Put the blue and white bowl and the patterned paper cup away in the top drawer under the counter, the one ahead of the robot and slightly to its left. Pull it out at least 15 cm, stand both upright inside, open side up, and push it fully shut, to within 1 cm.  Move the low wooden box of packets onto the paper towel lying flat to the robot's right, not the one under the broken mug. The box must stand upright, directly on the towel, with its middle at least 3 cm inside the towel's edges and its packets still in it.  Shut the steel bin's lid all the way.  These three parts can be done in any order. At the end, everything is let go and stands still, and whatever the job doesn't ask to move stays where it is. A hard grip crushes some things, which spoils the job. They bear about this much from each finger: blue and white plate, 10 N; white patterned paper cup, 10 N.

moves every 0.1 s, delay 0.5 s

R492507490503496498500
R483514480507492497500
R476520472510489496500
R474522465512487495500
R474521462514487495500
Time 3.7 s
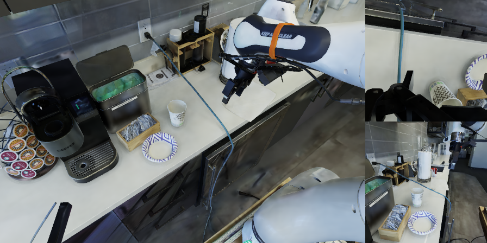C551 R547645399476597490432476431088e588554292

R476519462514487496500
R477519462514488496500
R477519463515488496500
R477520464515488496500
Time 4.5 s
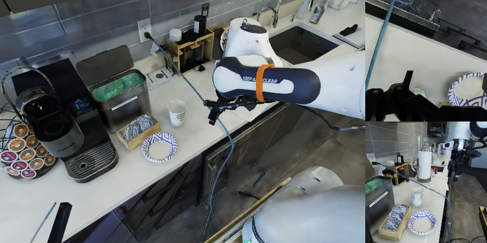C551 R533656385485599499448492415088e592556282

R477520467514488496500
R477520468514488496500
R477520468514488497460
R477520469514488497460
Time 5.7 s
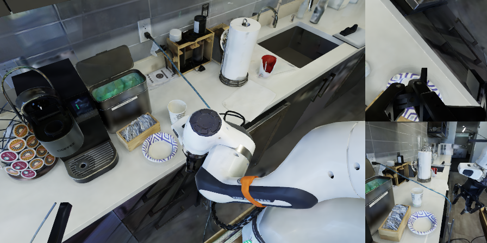C551 R508675355494595531487530405051e595560272

R468530474510488496500
R467530477509488496500
R465534480508489495500
R464536482507489496500
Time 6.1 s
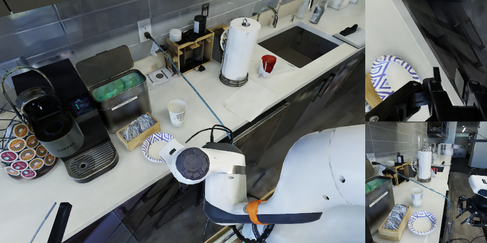C551 R500683344493590544503544410027e590557276

R463539482507489496500
R470529487503493498500e445495561
R470530491502495498500e447499605
R469533495503495498500
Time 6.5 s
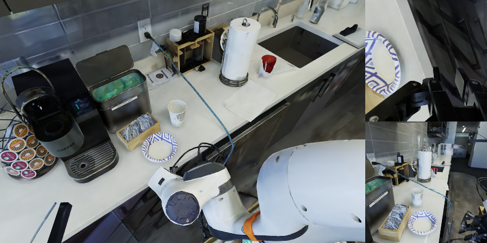C551 R493691336491583554518555418027e575556277

R469543495504494497500
R476540493500496498500e448534627
R477546494499497497500e447546611
R477548498500496497500
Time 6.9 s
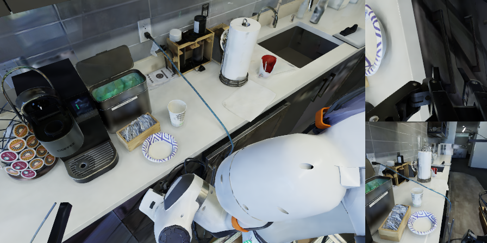C551 R487699332488579560528561426027e559555285

R475550501502495498500
R476552505503495498500
R479550508503496498500
R481545510503497498500
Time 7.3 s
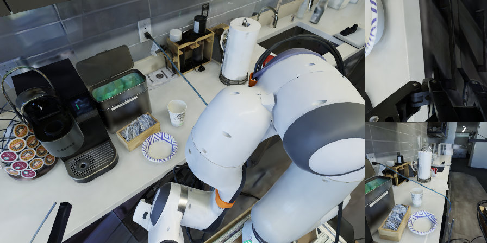C551 R480708332485575565536565433027e545560317

R484536514503499499500
R487528515
R490521516
R492516515
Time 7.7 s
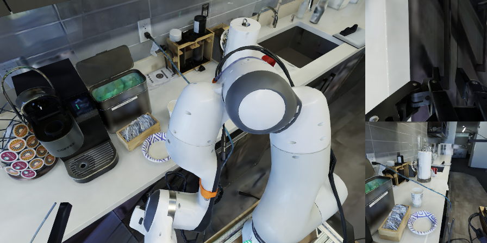C551 R474721333483574566542565437027e532573335

R493512513
R494509511
R494507510
R494507510
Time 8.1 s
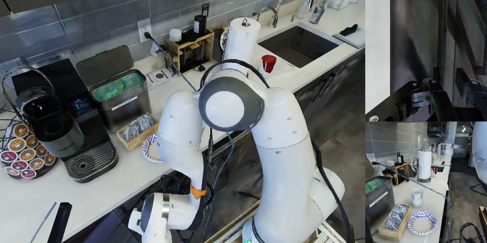C551 R471731337484573566544565438027e525583342

R494507510
R495506509
R496505507
R496502506
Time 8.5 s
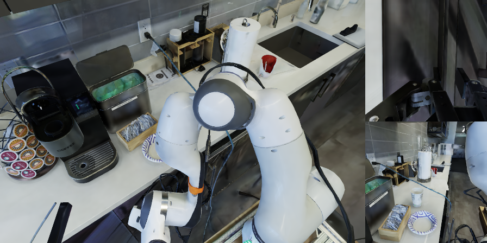C551 R470735340484574566544565438027e524587344

R496501505
R496500504
R497500504502499501474
R497500504502499501474
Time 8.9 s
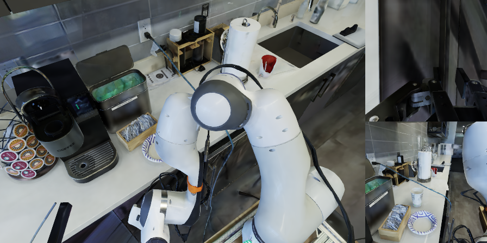C551 R470736341484573566543565438027e523588345

R498500504502499501478
R500502500500499500487
R500502500500500500487
R500502500500500500487
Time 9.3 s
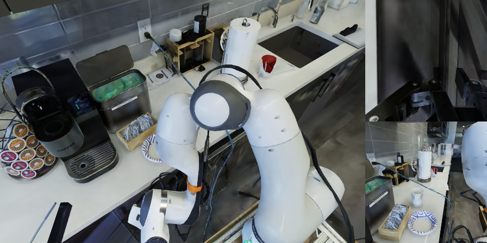C551 R469737341484573566543565438025e523589345

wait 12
R505502494
R509502488
R518502476
R527502464
R530502459
R535502452
R538502448497501499490
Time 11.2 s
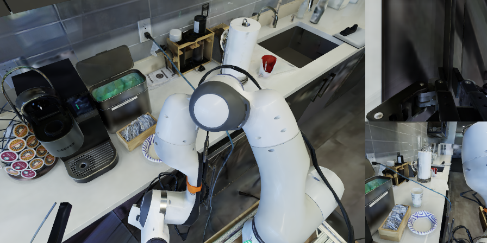C551 R469736342483572567544567440014e523589345

R536502451497501499490
R537502450497501498490e488499483
R537502450497501498490e487500482
R531502459497501498490
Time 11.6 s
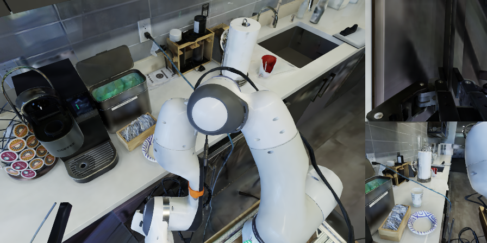C551 R473736336482570569543569442014e520589342

R526502465497501498490
R522502470497501498490
R517502478497502498490
R513502483497502498490
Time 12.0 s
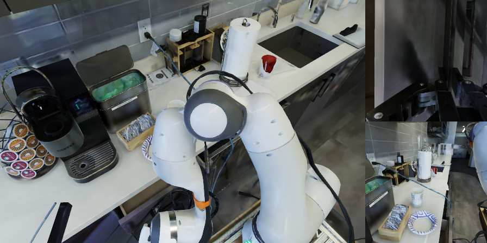C551 R480736326481570569543569442014e518589338

R511502486497502498514
R510502487497502498513
R510502487497502498513
R509500490497502498500
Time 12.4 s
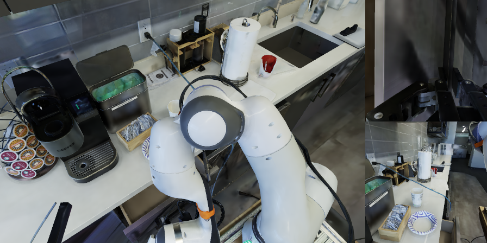C551 R486736319481570569543569442014e515589334

R507499493
R506499495
R504499497
R504499498
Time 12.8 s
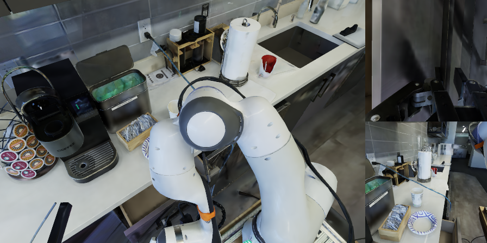C551 R487737317481571568544568441027e514589334

R503500499
R503500499
R503500500
R505489492
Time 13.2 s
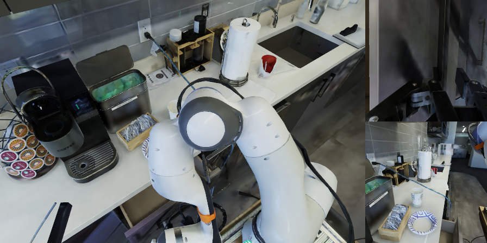C551 R488737315483571568544567440027e514589334

R506478484498500499500
R506466486492499495500
R503456493487497492500
R497450511485496490518
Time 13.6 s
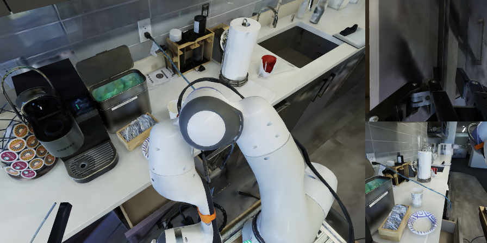C551 R488737315483572567543567440027e514589334

R495447526486496490518
R496451532486496489514e582433471
R497455531486496489505e574443462
R493464533487495489500
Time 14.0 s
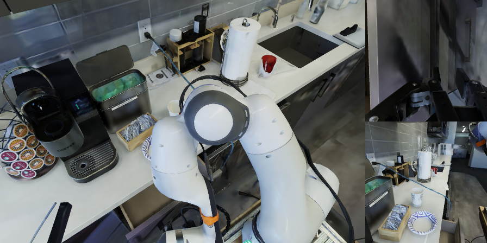C551 R490733307487578561545560433027e519585336

R490473535487495490500
R486494535487495490500
R481510533486496491500
R481525524490497494500
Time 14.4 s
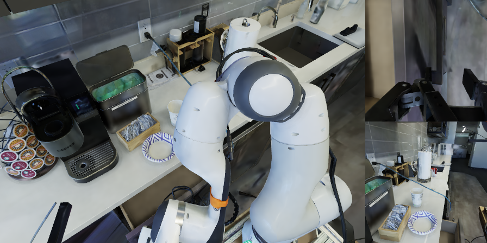C551 R490720308497591541551537422045e539571338

R484536514493497496500
R495531496496497498500
R503521485499497499500
R511511475
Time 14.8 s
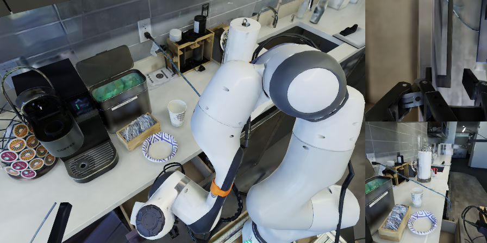C551 R488714317508596526556517419045e552565338

R500500500500500500500
R500500500
R498499505
R497499506
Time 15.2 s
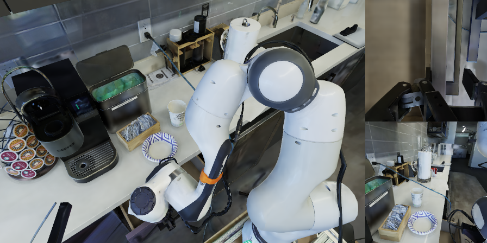C551 R486721319511598518556509418045e549571346

R497499507
R497499507
R499499504502498500500
R501500501503496500500
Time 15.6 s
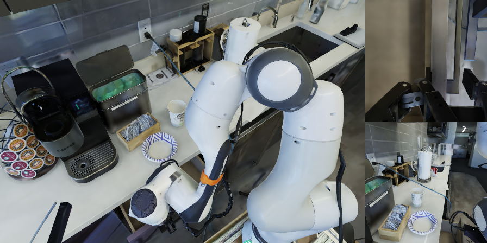C551 R487721317511598517556508417045e549571346

R507500492503496500500
R513500484503496500500
R519500475503496500500
R522500472503497500500
R519501475503497501500
R516501479503498501500
R513501484504498501500
R510500488504499502500e493490480
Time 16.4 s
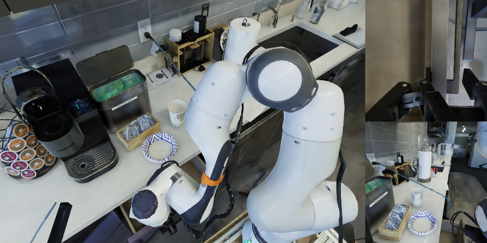C551 R489721314512598517557508418045e549571345

R508500491504499502500
R506500493503499502500
R506500494503499502500
R506500494503499501500
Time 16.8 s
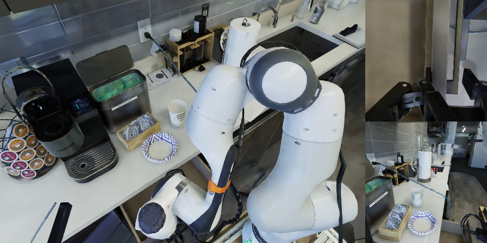C551 R494721307512598517558507419045e548570344

R506500494503499501500
R506500494503499501500
R505500496503499501500
R503500497503499501500
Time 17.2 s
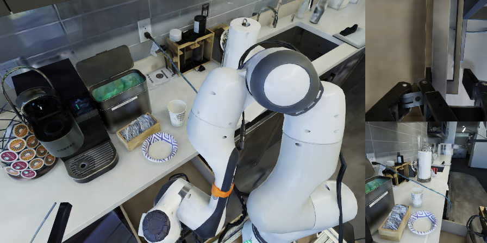C551 R497721303512598517558508419045e548569342

R502500499503499501500
R501500500503499501500
R501500501503499501500
R501500501503499501500
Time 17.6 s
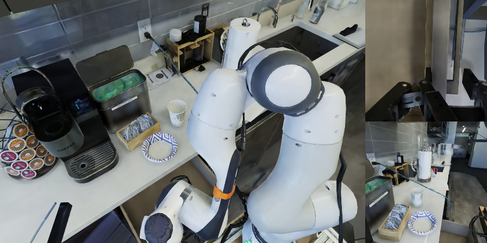C551 R498721302512598517558507419045e548569341

R501500501503499501500
R500500502503499501500
R499500502
R499500503
R499501503
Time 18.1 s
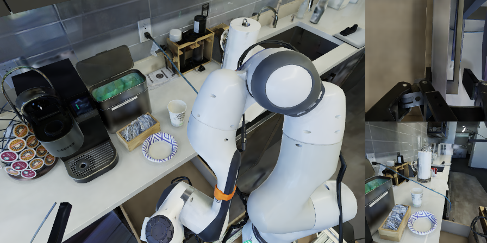C551 R499721301512598518558508419045e547568341

R499501503
R499501503
R498501502
R498500502
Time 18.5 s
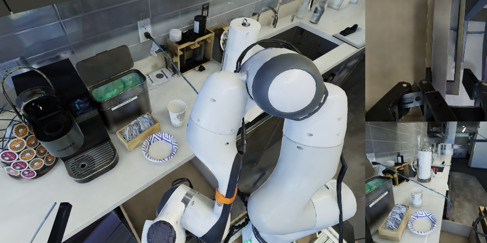C551 R499721301511597521559511420045e546567338

R497500501
R497500501
R497500501
R498500499
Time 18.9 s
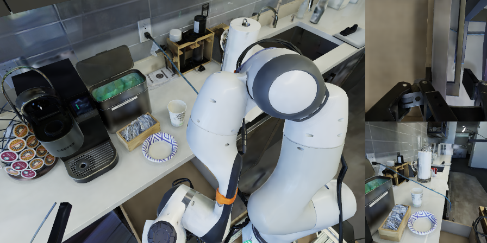C551 R500721301511597521558511420045e546567337

R500500496
R501500495
R502500493
R502499494
R503498494
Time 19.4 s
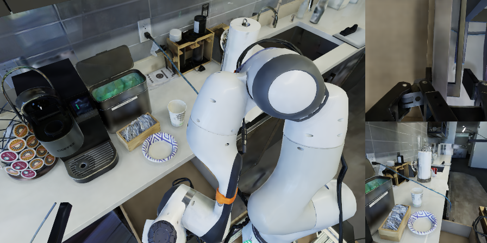C551 R500721301511597521559511420045e546567337

R501491496
R500484498
R501464501497505501500
R505447506495510501500
R508446521493515502500e594503532
R511450533491520503500e605518544
R510460540486523504500e607532549
R508468540483524506500
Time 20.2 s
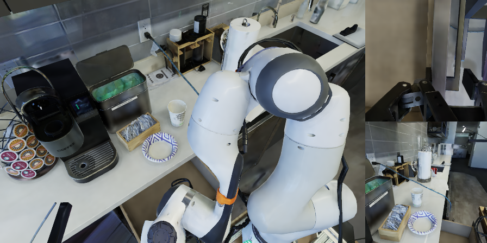C551 R497718299509598519558511419045e552565338

R507474537482523507500
R505476535483522507500
R504477535484522507500
R504478537484522507500
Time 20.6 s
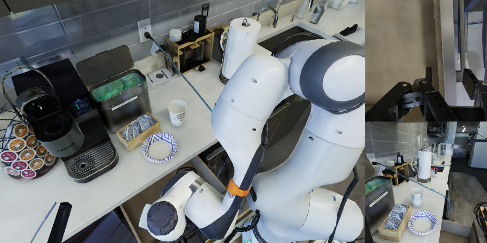C551 R498705308507599514543510410045e571565342

R504480538484522507500e568541503
R503480540484522507500
R502480540484521507500
R501479540483521507500
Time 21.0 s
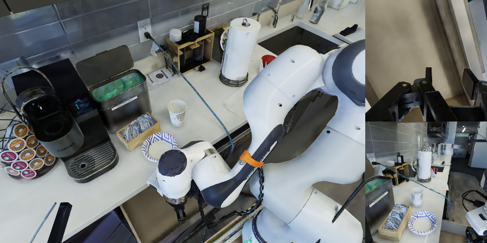C551 R498700322501600498518498402045e595573349

R501479541483521507500
R501479541484521508500
R501480542484521508500
R502480541484521508500
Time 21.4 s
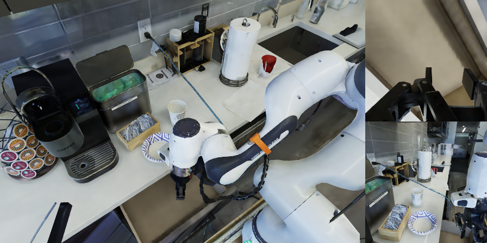C551 R499696335491599487494487401045e612581348

R501480541484521508500
R500480541484521508500
R499481541484521509500
R499482542484522509500
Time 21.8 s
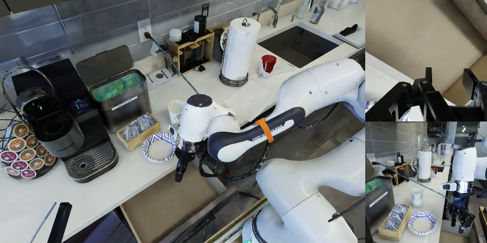C551 R499692348481596479475474407045e621588347

R498484542484523509500
R497485542484523510500
R496489540485522510500
R496492536486520509500e508517503
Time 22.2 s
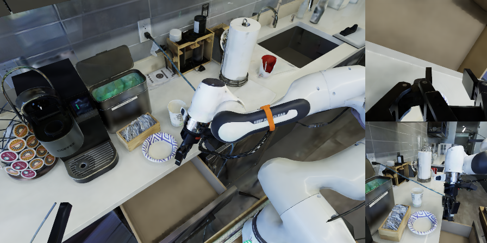C551 R500688364467590473455459420045e629595345

R495494529487517508500e505514503
R495496523489514506500
R495498518491511505500
R494498514492509505500
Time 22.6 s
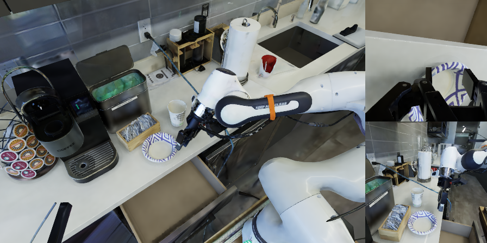C551 R500686376455585471444448436045e632599344

R493498510493507504500
R492498508493506504500
R492498507494505504500
R493498507494505504500
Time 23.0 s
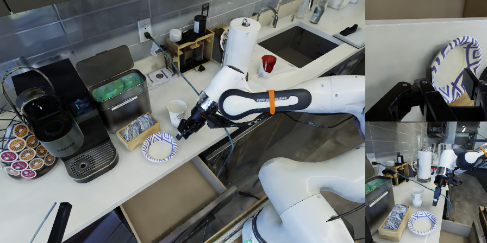C551 R501686387445579472437439453045e634603345

R493498507494505504500
R494497505495504504500
R494496503495502503500
R493495500496501503500
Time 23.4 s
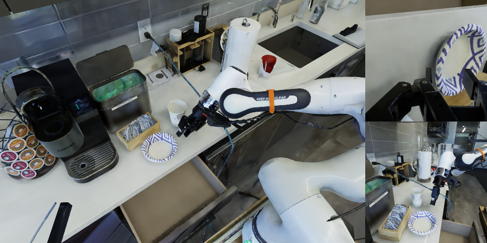C551 R500687390441576473435436459045e634605346

R493495499496501502500
R493495498496501502500
R494495498496500502500
R495496499497500502500
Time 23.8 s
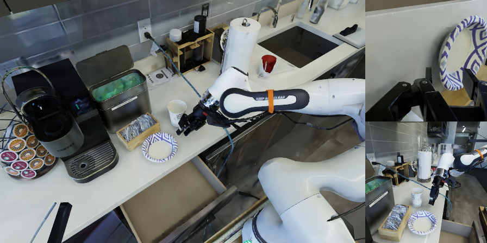C551 R500688392439575474434434463045e634606346

R497497499
R499498499
hold
R502500499
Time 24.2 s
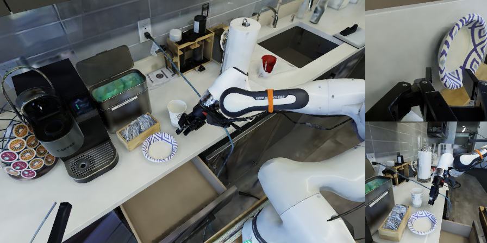C551 R499688392438574473435433465045e634607347

R503501499
R503501498
R503501498
R502500499
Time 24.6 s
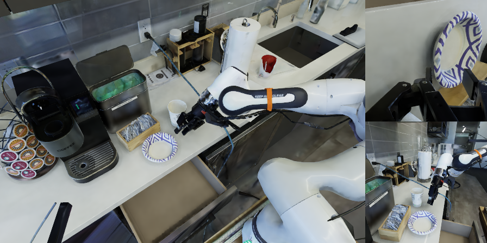C551 R498687393437573473436431466045e634607347

R502500500
hold
hold
hold
hold
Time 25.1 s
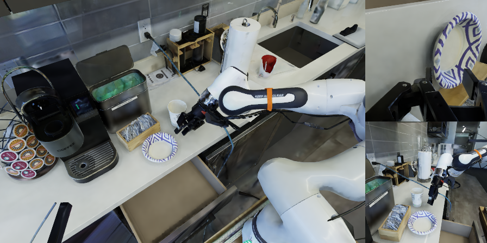C551 R498687392437573472436431466045e634607348

hold
R495513496499501499500
R490525493498501498500
R488528493
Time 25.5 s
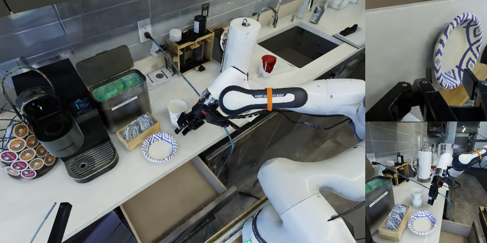C551 R498687392437573472436431466045e633608348

R481529493
R478525496
R478522498502502499500
R480518499503502499486
R482515500503503499486
R485513501503503499490
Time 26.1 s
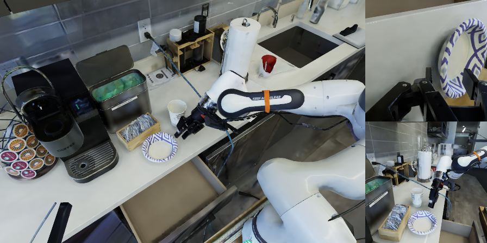C551 R497693389438572469435431468045e632609350

R488510502502503498500
R489510502502503498500e487494510
R489509502502503498500
R489510502503503498500
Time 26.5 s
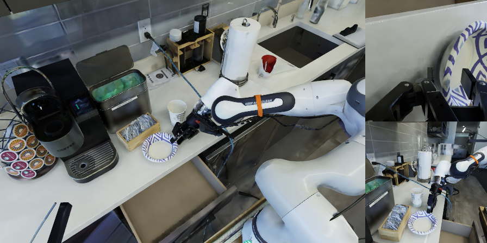C551 R493698387438572468436430468036e629610354

R491510502503503498492
R494510503503503498492
R496508504503503498494
R497507505503502498500
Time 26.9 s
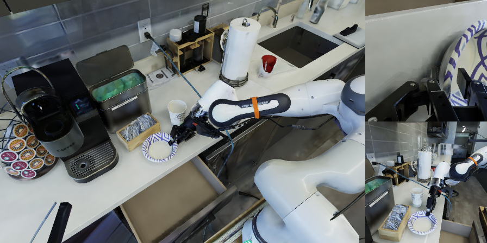C551 R490700386438571468436430468031e627610356

R497506505503502497492
R497506505503502497492
R497506504503502497493
R497506504503502498500
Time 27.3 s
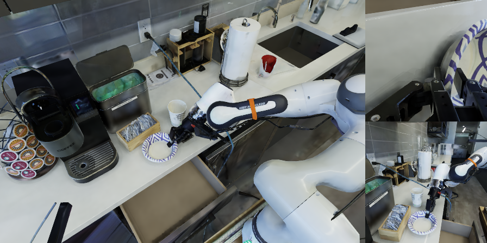C551 R488702385437571468436430468023e625611358

R498505503502502498500
R499504502502501498500
R501503501
R502503501
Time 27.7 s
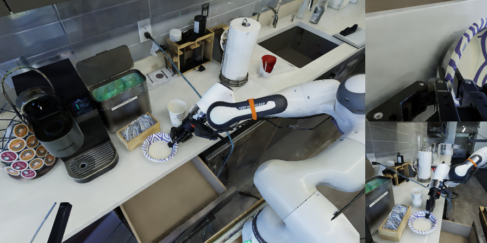C551 R488702386437571468436430468015e625611358

R503503500
R503503500
R503503500
R503503500
